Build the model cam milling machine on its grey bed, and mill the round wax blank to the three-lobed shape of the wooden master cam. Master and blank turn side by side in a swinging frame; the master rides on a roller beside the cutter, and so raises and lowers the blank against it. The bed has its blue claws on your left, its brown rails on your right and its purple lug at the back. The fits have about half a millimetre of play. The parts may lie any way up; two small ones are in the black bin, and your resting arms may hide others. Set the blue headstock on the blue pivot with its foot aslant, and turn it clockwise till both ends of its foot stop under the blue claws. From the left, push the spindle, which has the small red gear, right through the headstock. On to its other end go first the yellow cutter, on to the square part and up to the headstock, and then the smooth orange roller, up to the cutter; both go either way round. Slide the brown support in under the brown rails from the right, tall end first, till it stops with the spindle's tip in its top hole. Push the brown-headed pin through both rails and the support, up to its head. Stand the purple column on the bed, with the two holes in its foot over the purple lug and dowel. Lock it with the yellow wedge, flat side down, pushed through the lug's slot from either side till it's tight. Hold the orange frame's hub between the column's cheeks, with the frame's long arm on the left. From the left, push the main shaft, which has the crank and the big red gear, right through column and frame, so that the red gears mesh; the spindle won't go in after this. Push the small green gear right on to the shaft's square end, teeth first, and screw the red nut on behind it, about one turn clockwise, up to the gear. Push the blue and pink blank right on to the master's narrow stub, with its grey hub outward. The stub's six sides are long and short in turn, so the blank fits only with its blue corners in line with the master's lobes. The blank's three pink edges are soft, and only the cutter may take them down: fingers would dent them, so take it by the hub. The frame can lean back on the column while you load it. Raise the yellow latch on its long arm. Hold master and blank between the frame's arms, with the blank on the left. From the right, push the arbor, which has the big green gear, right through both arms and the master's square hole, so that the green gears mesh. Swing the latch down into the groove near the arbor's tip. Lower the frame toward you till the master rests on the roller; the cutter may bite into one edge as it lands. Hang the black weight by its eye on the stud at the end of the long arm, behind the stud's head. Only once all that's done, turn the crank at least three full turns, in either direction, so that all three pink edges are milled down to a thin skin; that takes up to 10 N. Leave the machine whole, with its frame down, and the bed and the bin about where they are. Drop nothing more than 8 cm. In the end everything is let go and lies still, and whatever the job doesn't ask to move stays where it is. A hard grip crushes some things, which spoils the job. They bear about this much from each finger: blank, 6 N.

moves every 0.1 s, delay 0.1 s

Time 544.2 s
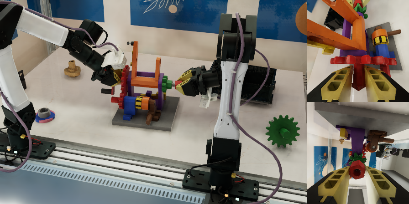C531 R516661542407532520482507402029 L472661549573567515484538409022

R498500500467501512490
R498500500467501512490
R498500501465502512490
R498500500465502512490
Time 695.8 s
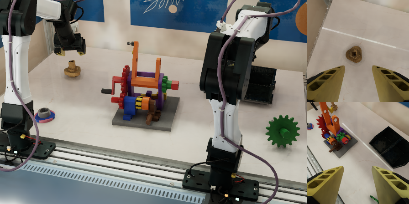C531 R548635522464574557584499554061 L420664608502585552600497502057

L489519506499494504500
L490519506499494504500
L490519506499494504500
L490519506499494504500
L491516505500495503500
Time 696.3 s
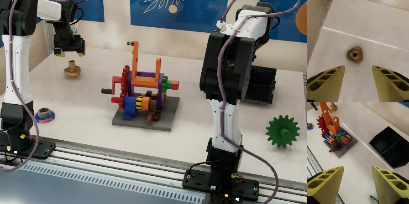C531 R548635522464574557584499554061 L419666609499586551600498504057

L493509503500496502500
L496504501
L498502500
L500503499
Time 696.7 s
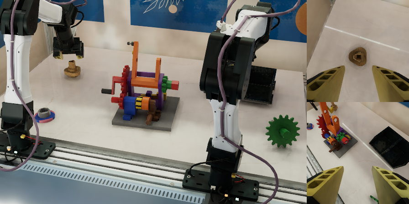C531 R548635522464574557584499554061 L417668610496585552600500508057

L501502498
L501502498
L501502498
L501502498
L501501498
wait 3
L501503500
L501506502499502499500
L502509504
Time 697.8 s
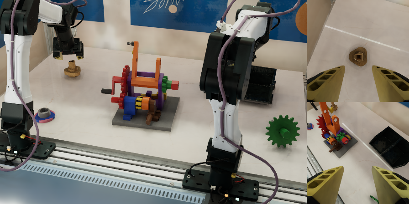C531 R548635522464574557584499554061 L417669610496585552600500508057

L502510506499503498500
L502509509500503498500
L503507511501503498500
L502506513502503498500
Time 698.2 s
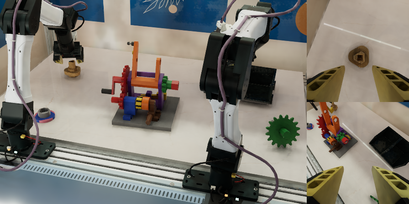C531 R548635522464574557584499554061 L416674610495587548600501509057

L502503514503502499500
L501499513504502499500
L502497513504503499500
L503497514504503499500
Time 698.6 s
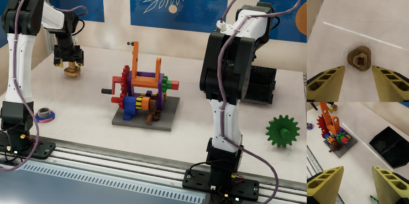C531 R548635522464574557584499554061 L416677611495587548600501509057

L503498513504503499500
L502498513503502499500
L501497514504502500500
L501495513504502500500
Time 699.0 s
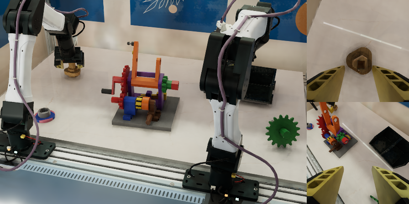C531 R548635522464574557584499554061 L416680612495588548600501509057

L501492513504502500500
L501490512504502499500
L501489512505502499500
L502489512504502499500
L502489511504503499500
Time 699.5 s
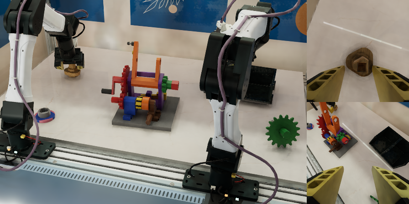C531 R548635522464574557584499554061 L416681613495587548600501509057

L502490510504503499500
L502493507503502500500
L502496503
L503497502
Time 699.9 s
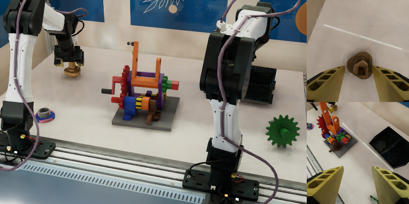C531 R548635522464574557584499554061 L416679615495586551600501508057

L502498501
L502498501
L502499500
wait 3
L500501498500500500460
L499502498499500500460
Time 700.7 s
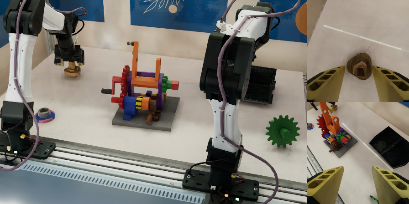C531 R548635522464574557584499554061 L416678615495586551600501507038

L499502497499500500463
L499502497499500500476
L499486496500500500476
L499470495501500500476
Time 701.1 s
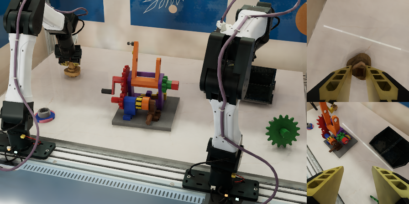C531 R548635522464574557584499554061 L416678615496586552600501507025

L499468497
L500468499500500500490
L499473498
L499479495
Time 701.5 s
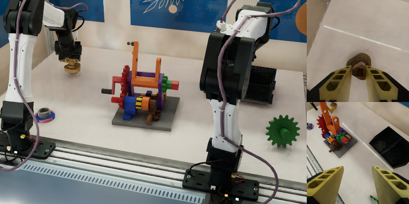C531 R548635522464574557584499554061 L416674617496585552600500507025

L498486492
L498488491
L498487493
L498486494
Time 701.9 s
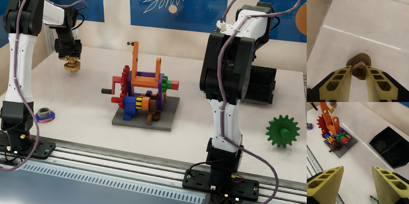C531 R548635522464574557584499554061 L416673617496586551600501507025

L499486495
L499487497
L499492499
hold
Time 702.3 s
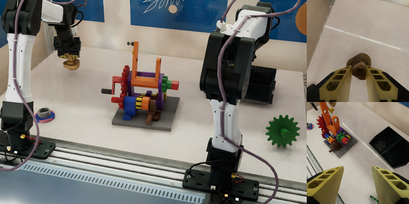C531 R548635522464574557584499554061 L416670615496586551600501507025

L500502500
L500502501
L500502501
L500502501
L500502501
L500502501
L500502501
hold
L500502501
L500502501
L500502501
L500502500
L500503500
L500503500
L500503500
R500503509500500503524 L515502501499501495490
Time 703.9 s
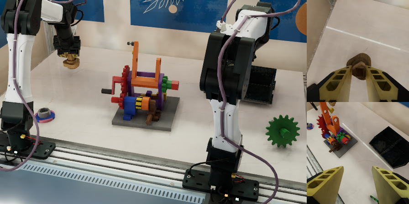C531 R548635522464574557584499554061 L416669615496586552600501507025

R500507519500501506524 L531501501499502489490
R500506520501501506512 L531501502499502488490
R501503528505501505500 L540503501497502485490
R501500534509501504500 L545505501495502482490
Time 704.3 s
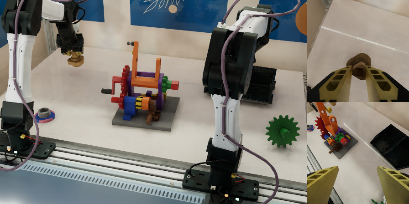C531 R548637526461573556585504553084 L423667617504585553600492504025

R501500532508501503500 L540506501495502483490
R501503536509501504500 L543506497493502481490
R501504539510501504500 L545505495492502480490
R501505536509500504500 L542505495492502482490
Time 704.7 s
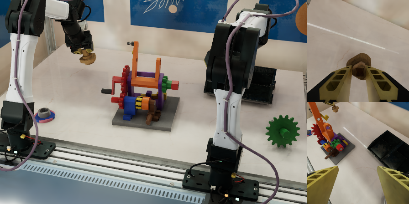C531 R548638535460569560585503553084 L433665618518584552598478502025

R500507538509500505500 L545503493491503481490
R499506540511500505500 L548502491490504480490
R497505536510500504500 L542503491490503482490
R496505538511500505500 L545502489489504481490
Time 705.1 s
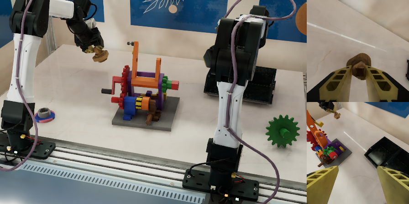C531 R548641547457563565584503553084 L446663618535580548592460499025

R495503542513500505500 L547501487487504481490
R496503537512500505500 L541501488488504483490
R493503539512499506500 L543500485487505482490
R491501541514498506500 L545500482485505481490
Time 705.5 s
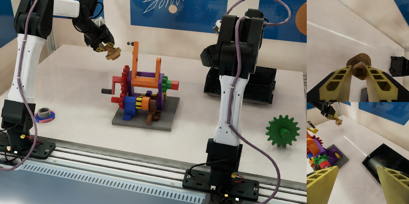C531 R547643556454556569584503554084 L457660617548577542585448498025

R491501536513498505500 L539501484486505484490
R489503536514498506500 L543500484487506483490
R487503536515498507500 L545498484488507481490
R488504532513498506500 L540499486489506483490
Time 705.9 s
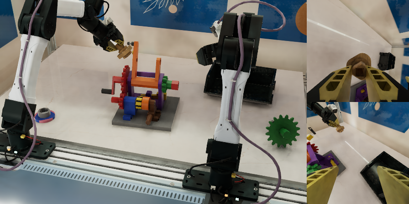C531 R543646568449545573583502556084 L469658614563571532575434499025

R485508530514497507500 L543499485488507482490
R482509530516496508500 L546497483487509480490
R485506523514496506500 L538498487489507483490
R481509520514495507500 L540498482487509483490
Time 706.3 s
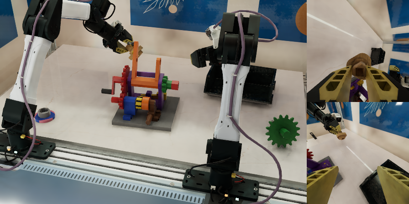C531 R538650575444536575581503559084 L478657610573565522566425501025

R478508518516495507500 L542497479485510482490
R472513514518493509500 L546495475483512481490
R469518509517492510500 L547496470481513480490
R469507504520492509500 L544495467480514481490
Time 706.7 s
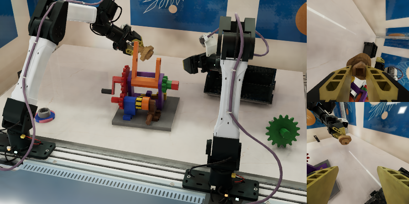C531 R531657580437524574577503564084 L489656605582556509555417506025

R472493502522493507500 L539495468481514482490
R479484501521495505500 L529495476485512486490
R482484497520496505500 L523496479486511488490
R484490493517496505500 L518497481486510489490
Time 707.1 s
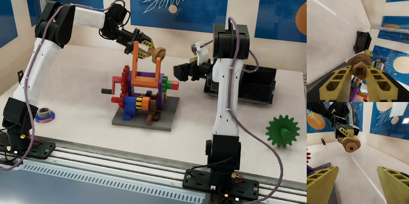C531 R521659581430507571571498570084 L500655597590543491544411514025

R485497490513496505500 L516499481487509491490
R488498491510497504500 L514501483489508493490
R492494495509499502500 L511503486491507494490
R494492499508500502500 L509503489492506495490
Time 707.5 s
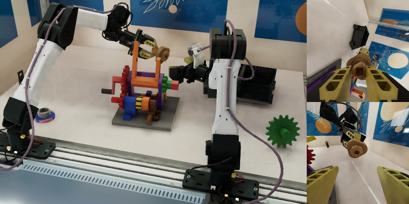C531 R517659579427498568568494573084 L503654594591537484540410519025

R495493501506501501500 L507504491492505496490
R495494503505501501500 L506505491492505496490
R495493505505502501500 L506506490492505496490
R496492507506502501500 L506506490493505497490
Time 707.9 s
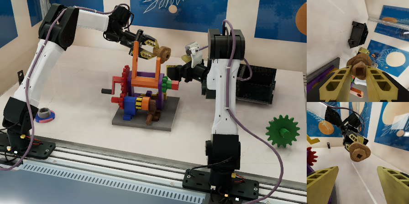C531 R515657579426496567567492574084 L503653593592535481539410522025

R499493507505503501500 L506507491494505497490
R502496506504503501500 L506507492494504498490
R504497505503504501500 L505507492494504498490
R504497505503504501500 L505506492495504498490
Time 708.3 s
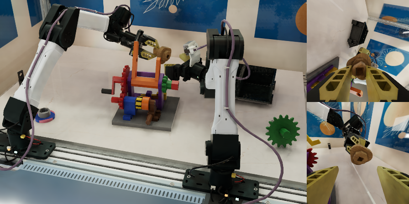C531 R513656579425495566566491575084 L504653593592534480538410523025

R504497505503504501500 L505506492495504498490
R503498505503503501500 L504506493496503498490
R503498504502503501500 L502503495497502499490
R502498503502503500500
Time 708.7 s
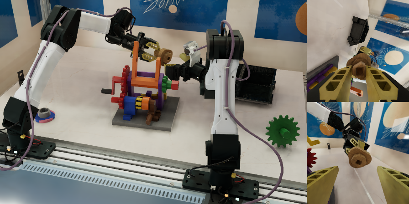C531 R513656580426493567567490574084 L505655591592532476537411525025

R502498502
hold
hold
L499502501
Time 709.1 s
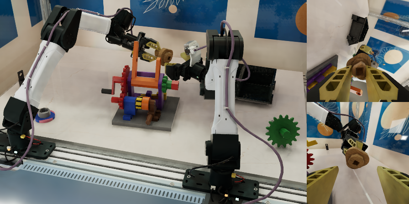C531 R514655581427492568568489572084 L505655591592531475537411525025

L499502501
hold
L499502501
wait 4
R497500502
R495499504
R493499507
R492499510499500501500
R493501511
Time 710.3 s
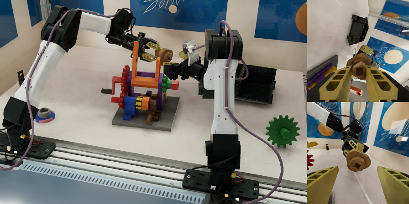C531 R512653581426491567568487573084 L505655591592531475537411525025

R494505510496501501500
R497508508495502501500
R500509507495502501500
R501509506496502500500
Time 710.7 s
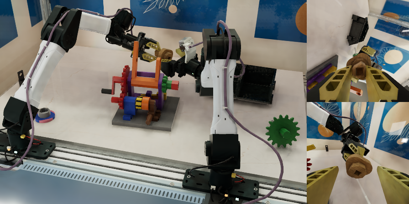C531 R510653583427490567568487572084 L505655591592531475537411525025

R501508506496501500500
R501508505496501500500
R500508505496501500500
R500508504497501500500
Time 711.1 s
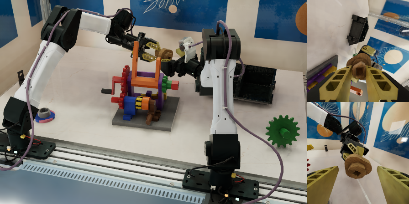C531 R510653584427491568568488572084 L505655591592531475537411525025

R500507505
R500506504
R500504503
R498502503
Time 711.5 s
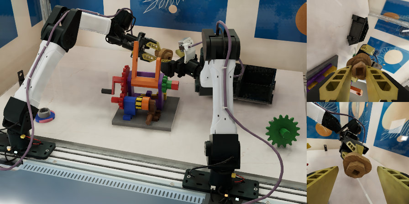C531 R510654584427492568569489572084 L505655591592531475537411525025

R497502504
R495502506
R495503506
R495503507
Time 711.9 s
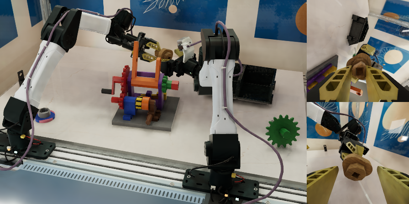C531 R508654586427492568569489572084 L505655591592531475537411525025

R495502507
R495502507
R496502506
R497503505
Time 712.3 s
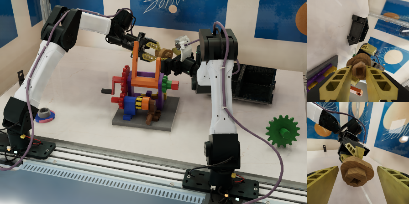C531 R506653587427492568569489572084 L505655591592531475537411525025

R498503504
R499503504
R499503503
R500503502
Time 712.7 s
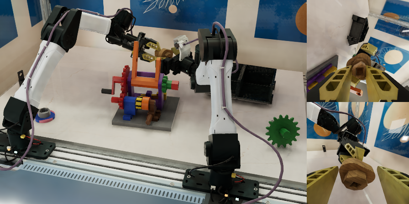C531 R505653588427492568569489572084 L505655591592531475537411525025

R500503501
R500503501
R500503501
R500503501
hold
